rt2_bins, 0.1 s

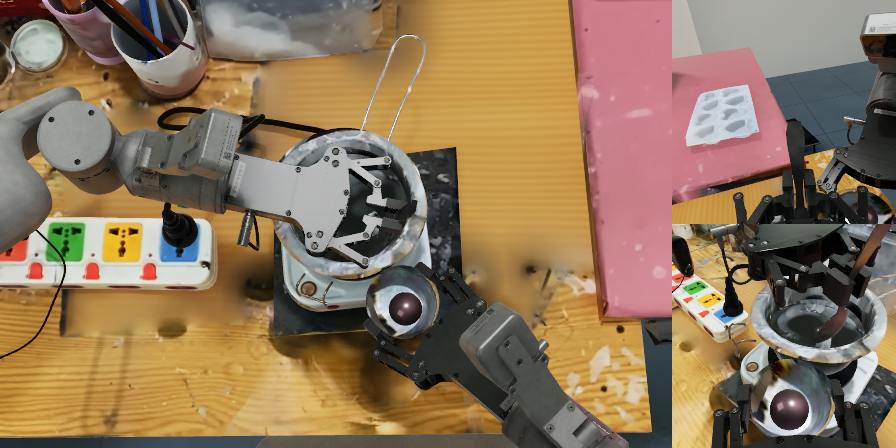R 295 -4 119, 64 69 -33, 74 -68 1, 61. L 358 8 189, -20 -98 -10, -98 20 -3, 9. Camera 169 -7 897, 25 8 -97, 1 -100 -8

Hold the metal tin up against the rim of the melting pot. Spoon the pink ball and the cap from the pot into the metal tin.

0 128 128 128 128 128 128 77 129 128 126 128 128 128 255
